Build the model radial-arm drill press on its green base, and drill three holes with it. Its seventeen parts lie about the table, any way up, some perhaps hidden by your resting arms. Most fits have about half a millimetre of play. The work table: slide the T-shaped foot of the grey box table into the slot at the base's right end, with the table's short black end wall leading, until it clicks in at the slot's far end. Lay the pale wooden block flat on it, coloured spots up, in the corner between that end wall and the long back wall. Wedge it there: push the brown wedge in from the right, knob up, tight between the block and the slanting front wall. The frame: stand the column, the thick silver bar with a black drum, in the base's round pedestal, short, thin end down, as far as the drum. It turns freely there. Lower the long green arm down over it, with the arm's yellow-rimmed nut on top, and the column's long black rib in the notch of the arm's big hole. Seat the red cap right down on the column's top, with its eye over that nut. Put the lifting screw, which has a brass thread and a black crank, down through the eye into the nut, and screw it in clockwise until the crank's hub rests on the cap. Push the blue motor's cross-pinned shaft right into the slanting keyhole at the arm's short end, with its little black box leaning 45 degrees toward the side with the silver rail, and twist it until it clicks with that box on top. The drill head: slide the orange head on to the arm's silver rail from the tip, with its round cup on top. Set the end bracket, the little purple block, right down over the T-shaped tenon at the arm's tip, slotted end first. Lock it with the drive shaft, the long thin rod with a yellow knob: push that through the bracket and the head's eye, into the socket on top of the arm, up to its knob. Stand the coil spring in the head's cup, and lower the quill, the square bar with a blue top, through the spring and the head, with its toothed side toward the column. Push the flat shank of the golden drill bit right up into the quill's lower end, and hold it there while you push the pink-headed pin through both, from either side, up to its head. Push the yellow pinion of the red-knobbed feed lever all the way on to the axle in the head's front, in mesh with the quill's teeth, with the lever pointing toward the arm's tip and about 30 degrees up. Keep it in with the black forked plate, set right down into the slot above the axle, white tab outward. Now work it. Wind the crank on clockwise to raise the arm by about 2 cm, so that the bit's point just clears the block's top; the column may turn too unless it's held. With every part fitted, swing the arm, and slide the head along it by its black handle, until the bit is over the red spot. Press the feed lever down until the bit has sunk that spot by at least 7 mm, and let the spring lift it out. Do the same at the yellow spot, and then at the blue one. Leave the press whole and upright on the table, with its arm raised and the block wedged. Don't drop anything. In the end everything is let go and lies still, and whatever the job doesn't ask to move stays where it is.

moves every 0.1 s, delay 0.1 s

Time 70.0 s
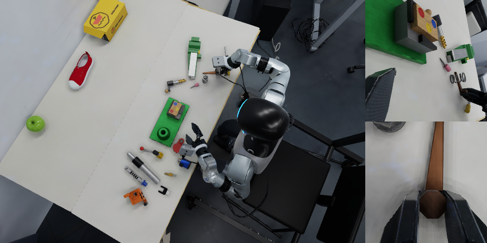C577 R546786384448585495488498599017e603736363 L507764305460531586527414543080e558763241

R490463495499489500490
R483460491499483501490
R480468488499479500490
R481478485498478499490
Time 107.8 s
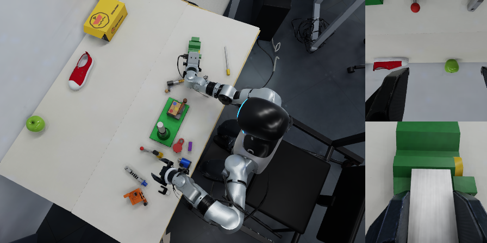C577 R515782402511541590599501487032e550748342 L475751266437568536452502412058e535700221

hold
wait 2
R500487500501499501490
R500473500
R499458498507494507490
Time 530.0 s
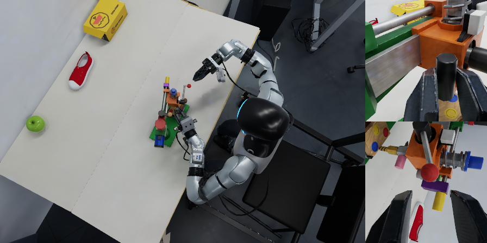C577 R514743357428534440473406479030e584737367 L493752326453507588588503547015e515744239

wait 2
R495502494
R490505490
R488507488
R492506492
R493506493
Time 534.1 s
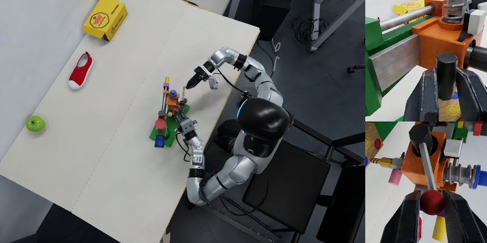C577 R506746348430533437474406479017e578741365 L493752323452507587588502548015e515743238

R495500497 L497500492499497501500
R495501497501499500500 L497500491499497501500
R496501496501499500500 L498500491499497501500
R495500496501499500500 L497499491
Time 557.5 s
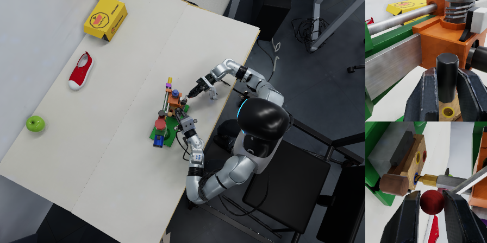C577 R509767346425531441474405482017e583751359 L493752326456508589590503544015e515744239

R504486511
R503484511
R502482510
R502481508
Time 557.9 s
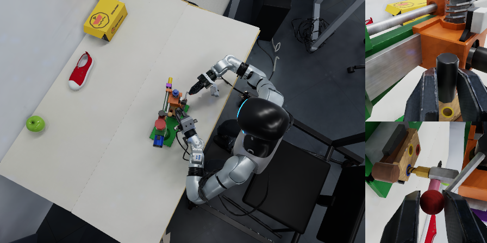C577 R510762349426532441474405482017e583749361 L494752326456508589590503544015e515744239

R501480506
R500479504
R500477502
R499475501
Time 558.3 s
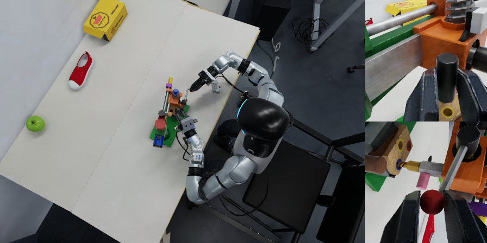C577 R511756350427534441472406481017e584746363 L494752326456507589590503544015e515744240

R498474498
R498474496
R498480496
R498486497498501502500
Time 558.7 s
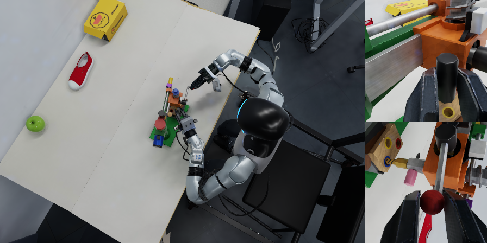C577 R511751350426535442470406481017e586743364 L494752326456507589590503544015e515744240

R498491497
R498491498498500503500
R498491498499499503500
R498492498499499503500
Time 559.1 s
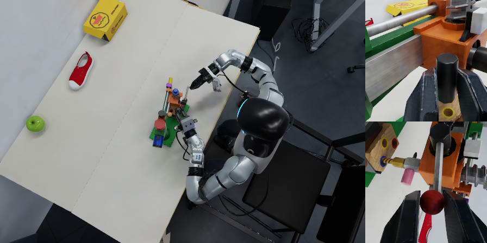C577 R511750350426535443470406481017e586743365 L494752326456507589590503544015e515744240

R498493498499499503500
R498495498
R499495499
R499497499
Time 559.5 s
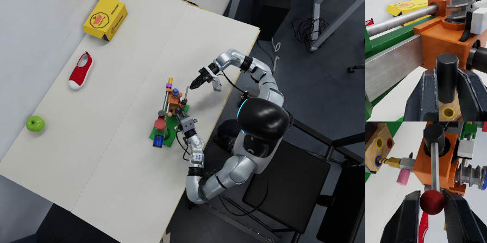C577 R511749349426534442472406481017e586743365 L494752326456507589590503544015e515744240

hold
hold
hold
hold
R501501502500501499525 L502502500499501499525
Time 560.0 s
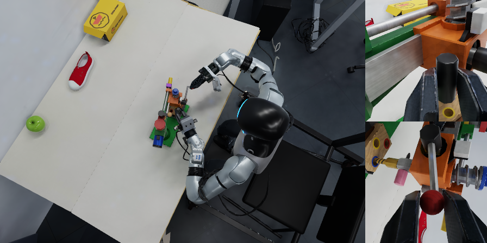C577 R511748349426533441473406482022e586743365 L493752326455507589589503545019e515744240

R501502504501501499525 L503502501499501498525
R500503506501503499515 L505502502500502498516
R500503507501503498500 L507502503500503498500
R499503507501503498500 L507501503501503499500
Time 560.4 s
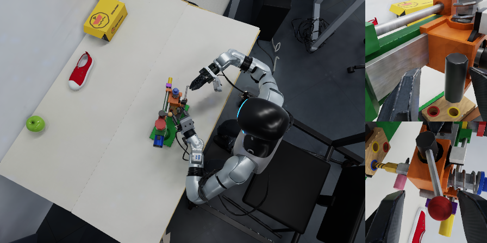C577 R511748348426532441473405482041e586743365 L492752326454508588589504546039e514744239

R499502506501502499500 L507501502501503498500
R499502505 L507501502501503498500
R499502505501503499500 L507501502500503498500
R499502505 L506501502
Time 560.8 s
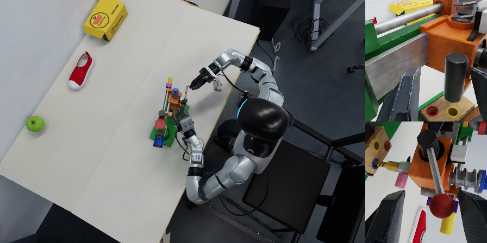C577 R511749349426533441473406482041e586743365 L493752326455508589589503545039e515744239

R500502504 L504501502
R500501502 L503502501
L502501501
hold
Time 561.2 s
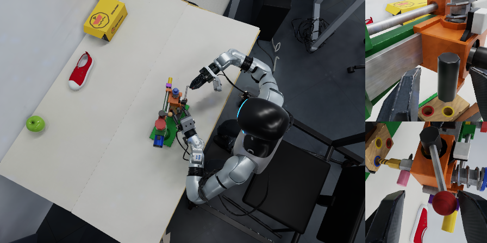C577 R511749350425534443472406481041e586743365 L494753326456508589590503544039e515744239

hold
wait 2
R508498491 L505498489
R515496481499500500500 L510497477501499500500
R522489492493506499500 L507490469505492500500
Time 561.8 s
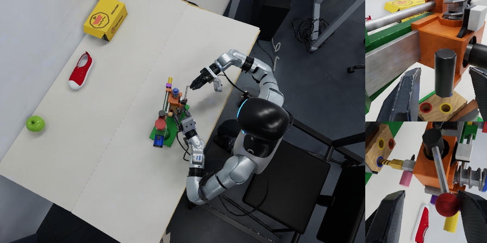C577 R514750348425535443470406481041e590743364 L496754323456510589590502544039e516743237

R523483508487511500500 L501481468510486501500
R521482523483515499500 L496477471513482501500
R516482526482515501500 L493478472514481502500
R513484527482515501500 L492480475514481501500
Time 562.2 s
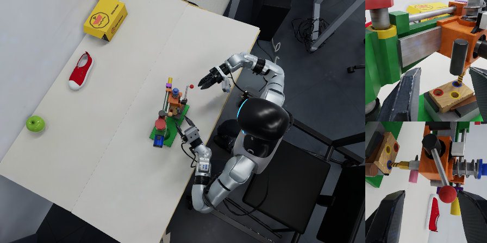C577 R522747352418529450466406501041e601742362 L495749312440501580580495560039e521743231

R512487526482516500500 L492482475514481501500
R511489525482516499500 L492483476513481500500
R511490523482516499500 L492484476513481500500
R510491521482516500500 L491485477513481499500
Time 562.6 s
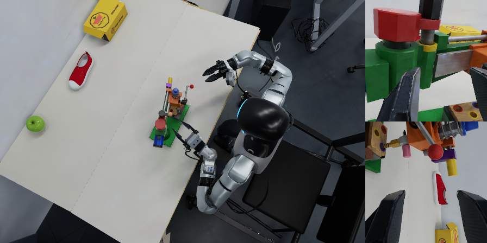C577 R527745361410522462466410527041e608740359 L493744304423490563564484575039e525747230

R510493520482516500500 L491487477513481499500
R509493519482517499500 L491488477512481499500
R509494518482516499500 L491490476512482499500
R508495517482516499500 L491491475512482498500
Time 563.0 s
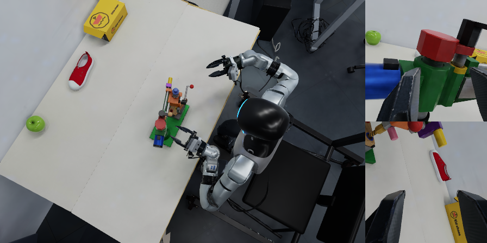C577 R531744367405518476472419551041e614739355 L489740296411484543545471584039e528751233

R508496517482517499500 L490492474513482497500
R508498515482517498500 L489493471513482495500e517515507
R507499514482517498500 L488493469513482494500e520515506
R506499512483516498500 L486494464511484492500
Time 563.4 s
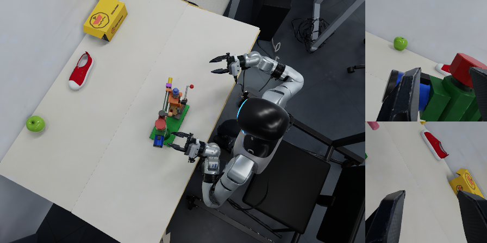C577 R534743371402517492482432571041e618738352 L486738287403485520524455586039e531755234

R506500511483515498500 L485495461509486491500
R505501508488511499500 L489498470506491492500
R505502508487512499500 L490502470501497490500e511487478
R505503508486513498500 L489505467495502487500e514470463
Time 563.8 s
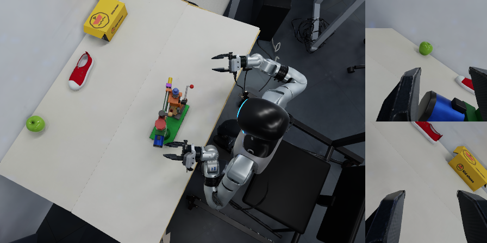C577 R535743374402518503493445583041e620737350 L481737275400494506509446584039e535753230

R504503506488511498500 L492503473495503489500
R504504506488511498500 L494500482494507492500
R504505506486513498500 L495504485492509491500
R504506506483516497500 L496507485486512491500
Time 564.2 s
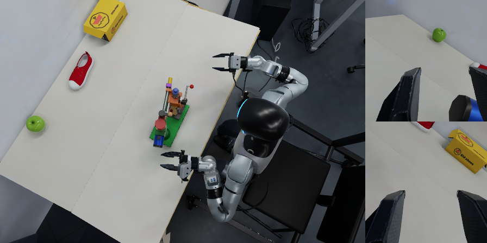C577 R536743375403521514504458591041e620737350 L479740266401509513508456590039e539741220

R504507505482517497500 L496504488488512492500
R504509504481517496500 L497502490487513493500
R503509503481516496500e497495506 L495501491487512495500e510453493
R502511501481516496500e495494508 L495500494486513496500
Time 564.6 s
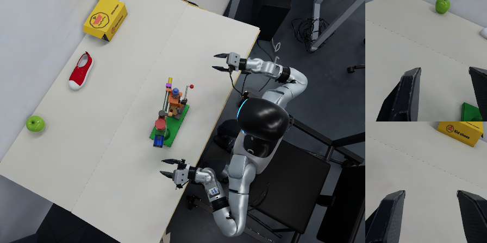C577 R536744376408528527521477595041e619736351 L479743262406525525517471594039e543723213

R501511499482516496500 L495501496485513497500
R500512495483515497500 L496504498485512497500
R499514492485512497500 L497507499486510498500
R499515492487510497500 L497508500488507498500
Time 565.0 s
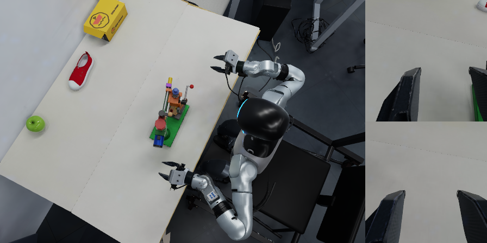C577 R535746374415536537538495592041e616736355 L478744262413534535532486594039e545714212

R499513494491507497500 L498508499491505498500
R500509497494504498500 L498508498492504498500
R501505499497502499500 L498509497491504498500
R501503501 L498510498490505497500
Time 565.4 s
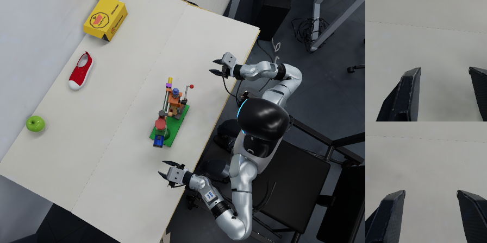C577 R535748372417540538542500591041e615736356 L478746263415538537537492592039e544712213

R501502501 L498511499490505497500
R501503501 L498508497493503498500
R501502501 L498505496496501499500
R501502501 L498502495
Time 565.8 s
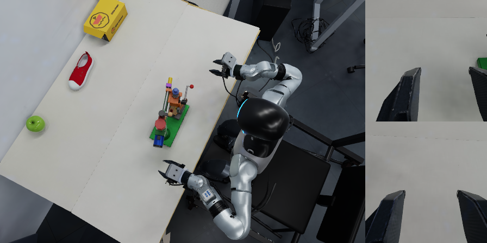C577 R535749372417540538542500591041e615736356 L478748264419543539543498590039e543711213

R501502501 L498502495
L498502495
L498502495
L498501496
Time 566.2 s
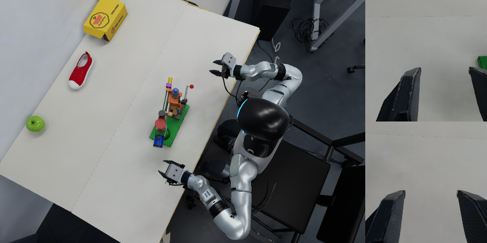C577 R535749372417540538542501591041e615736356 L478749264419544539543499590039e543711213

L498500497
hold
hold
hold
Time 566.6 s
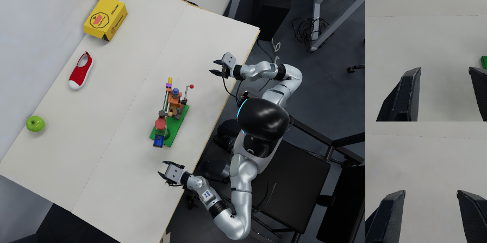C577 R535749373417540539542500591041e615736356 L477749263418544538542500591039e543711213

hold
hold
hold
hold
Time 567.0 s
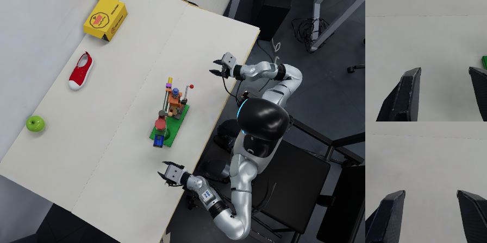C577 R535749373417540539542500591041e615736356 L477749263419544538542500591039e543711213

hold
hold
hold
hold
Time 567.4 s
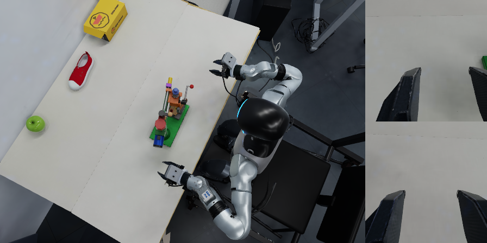C577 R535749373417540539543500591041e615736356 L477749263418544538542500591039e543711213

hold
hold
hold
hold
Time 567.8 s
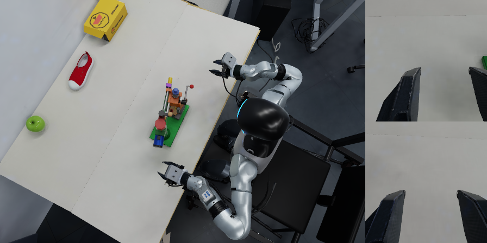C577 R535749373417540539543500591041e615736356 L477749263418544538542500591039e543711213

done
